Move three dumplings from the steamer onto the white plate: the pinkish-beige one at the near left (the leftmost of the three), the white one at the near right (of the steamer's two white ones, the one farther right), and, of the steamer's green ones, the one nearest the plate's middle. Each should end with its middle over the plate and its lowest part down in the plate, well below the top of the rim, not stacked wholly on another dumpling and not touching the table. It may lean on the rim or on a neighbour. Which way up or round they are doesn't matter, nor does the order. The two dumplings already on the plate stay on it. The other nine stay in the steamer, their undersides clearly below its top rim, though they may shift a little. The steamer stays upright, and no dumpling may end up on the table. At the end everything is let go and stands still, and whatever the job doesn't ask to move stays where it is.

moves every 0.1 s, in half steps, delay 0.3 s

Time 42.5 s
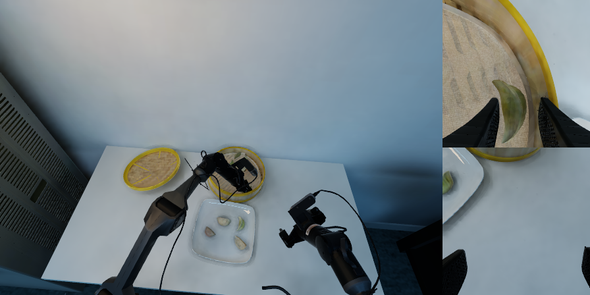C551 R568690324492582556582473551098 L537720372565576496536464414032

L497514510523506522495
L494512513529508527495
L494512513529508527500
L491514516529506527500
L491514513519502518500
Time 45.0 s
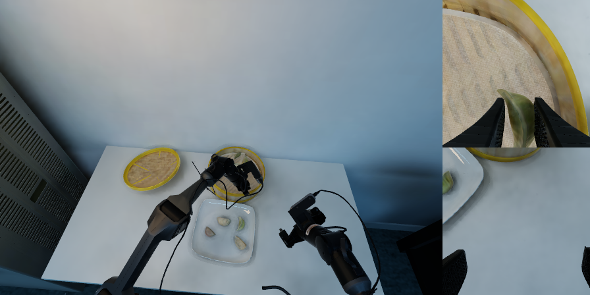C551 R568690324492582556582473551098 L536718376551585515536495407023

L506458490501502496500
L506466490
L506468490
L508466491500502494500
L508468491501502493500
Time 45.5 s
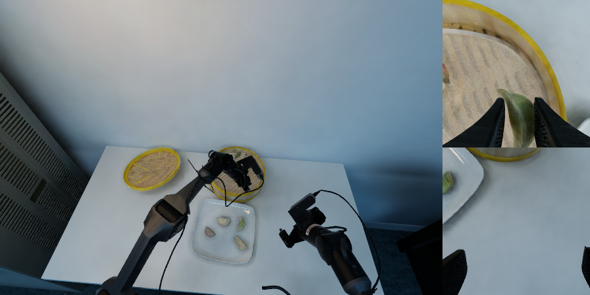C551 R568690324492582556582473551098 L536712376552584516535496407023

L508472494
L507484495
L503498497
L501506498
L500508500
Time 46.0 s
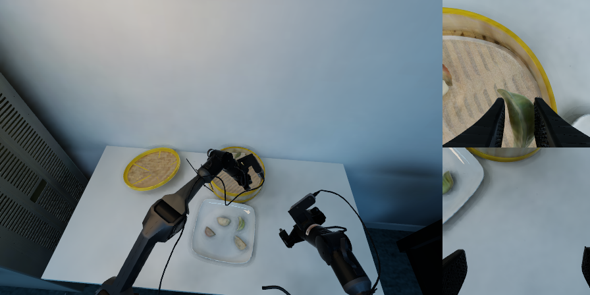C551 R568690324492582556582473551098 L536707375554583516535496406023

L500506500
L500504500
L500504500
hold
hold
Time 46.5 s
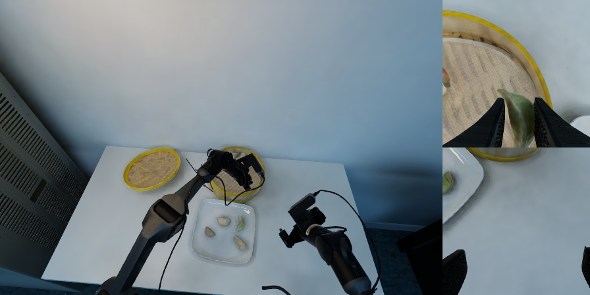C551 R568690324492582556582473551098 L536707374554583515535495406023

hold
hold
L495500488
L489502475499500502500
L479502453
L472500437500500503500
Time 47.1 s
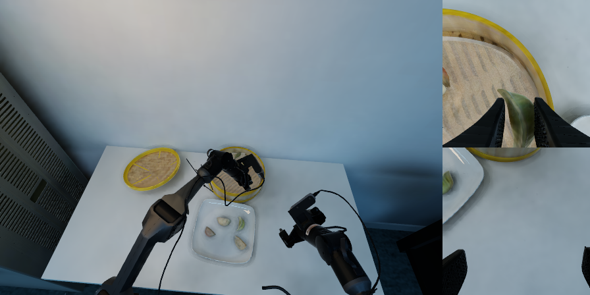C551 R568690324492582556582473551098 L536708374554583515535495406023

L476498432
L477498428500502500500
L474500426
L469502422500502500500
L480500443
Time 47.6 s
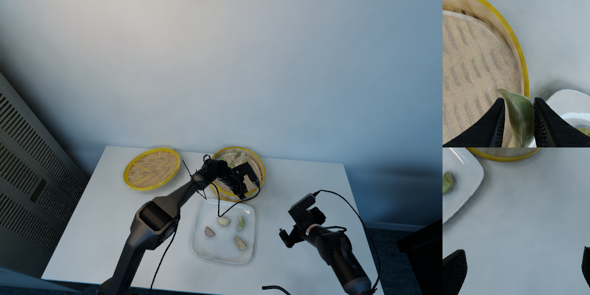C551 R568690324492582556582473551098 L530709362552584515535494407023

L480500443500502500500
L476502435499500502500
L469504422
L480502441
L478502442499502502500
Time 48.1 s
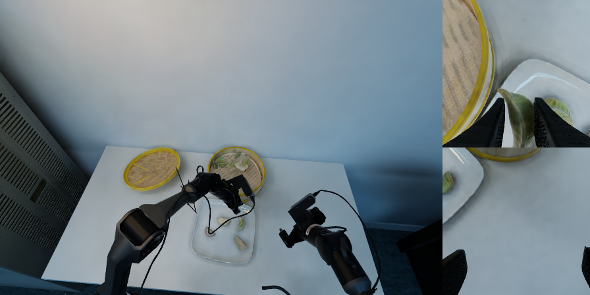C551 R568690324492582556582473551098 L524709349552584514535494407023

L475504437
L468506423
L478504442
L480516443499502502500
L477526441
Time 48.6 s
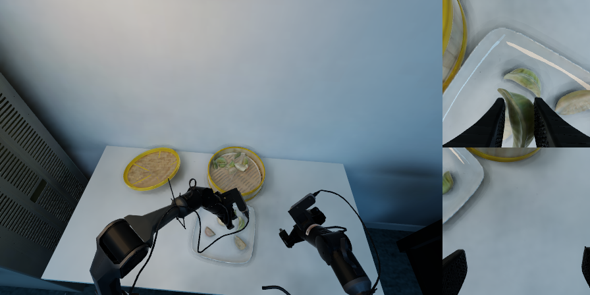C551 R568690324492582556582473551098 L518709334551585513535493406023

L473536433497502503500
L477548444
L487552460497500503500
L491550474
L496544480
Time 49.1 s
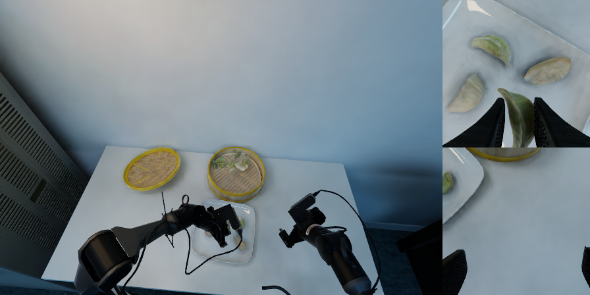C551 R568690324492582556582473551098 L512715322550586511534493406023

L495540485
L496536489
L496532492
L498530493
L499530492
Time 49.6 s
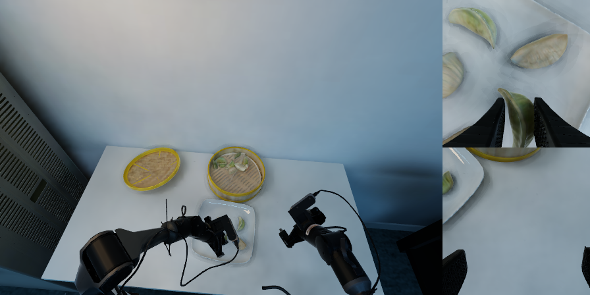C551 R568690324492582556582473551098 L511722318550586512535493407023

L499530492496504505500
L498530493496504505500
L498526493
L500520494
L498514493
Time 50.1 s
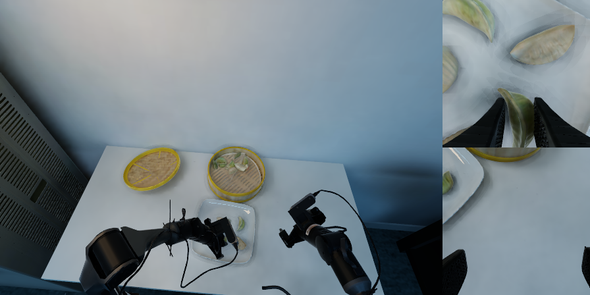C551 R568690324492582556582473551098 L511726318549586512535493406023

L498512493
L498512493
L498512493
L498508493
L500506494
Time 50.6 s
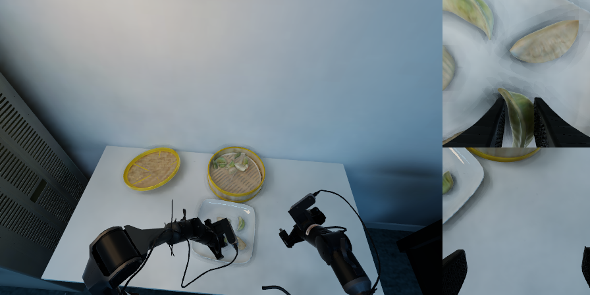C551 R568690324492582556582473551098 L511727318549586512534493406023

L500502497
hold
hold
hold
L500500500500500500515
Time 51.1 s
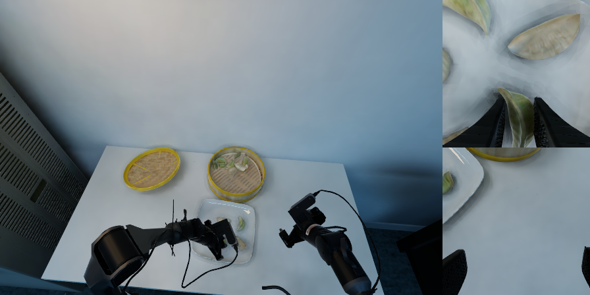C551 R568690324492582556582473551098 L511728318549587511534493406023

L500500500500500500515
L500500500500500500509
hold
hold
hold
L497488500
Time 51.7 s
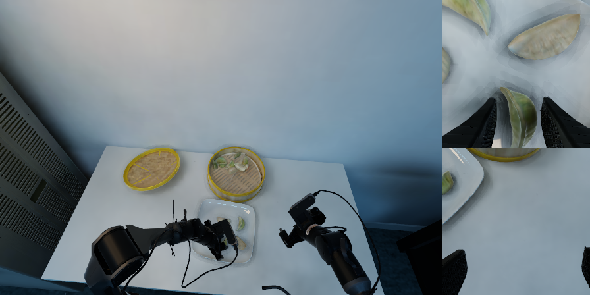C551 R568690324492582556582473551098 L511728318549587511534493406037

L496476499
L490444497502498501508
L487414497502500501508
L481386494505498504525
L475374492508498506522
L468368491511494509533
L467370490511494512524
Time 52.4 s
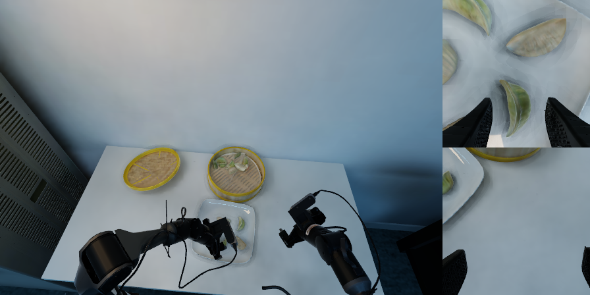C551 R568690324492582556582473551098 L509718316547588511534494406054

L471388491509496511524
L477406493508496506513
L485442496505496504507
L493466499
L499482502
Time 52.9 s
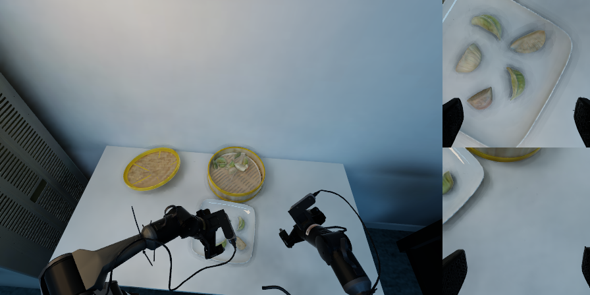C551 R568690324492582556582473551098 L503695314540590516535501406099

L500484503
L503484503
L503484503
L503486503
L503492503
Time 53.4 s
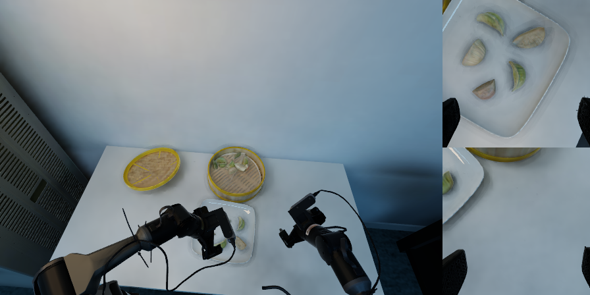C551 R568690324492582556582473551098 L502693314539591517536502407099

hold
hold
hold
hold
hold
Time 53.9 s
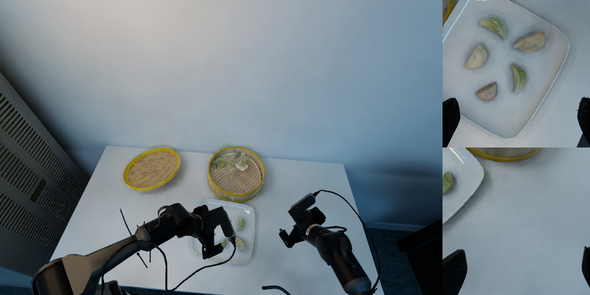C551 R568690324492582556582473551098 L502691314540590518536503407099

hold
hold
hold
hold
hold
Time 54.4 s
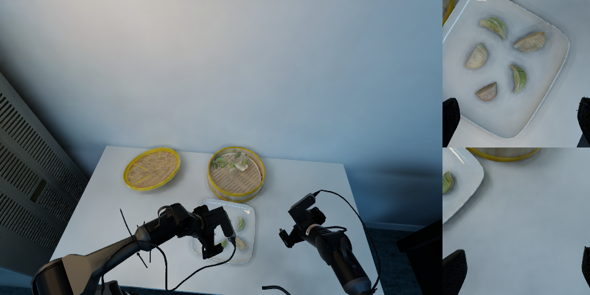C551 R568690324492582556582473551098 L502691314540590518536503407099

hold
hold
hold
hold
hold
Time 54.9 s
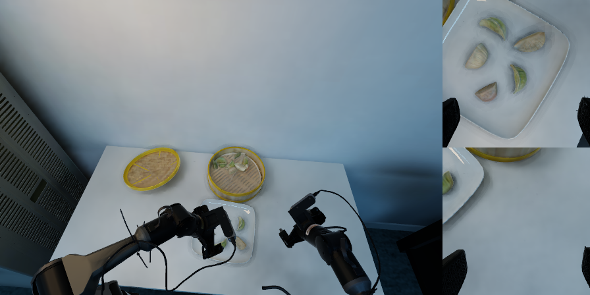C551 R568690324492582556582473551098 L502691314540590518536503407099

done
